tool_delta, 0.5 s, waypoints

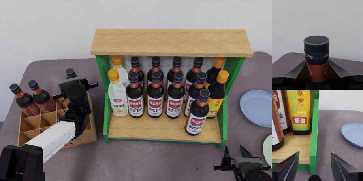R 306 736 289, 3 26 96, 100 0 -3, 46. L -286 642 553, -39 11 92, 92 7 38, 28. Camera 871, -4 80 60, 100 5 0

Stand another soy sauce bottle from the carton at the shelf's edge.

R500500500500500500499 L603492490501509494482
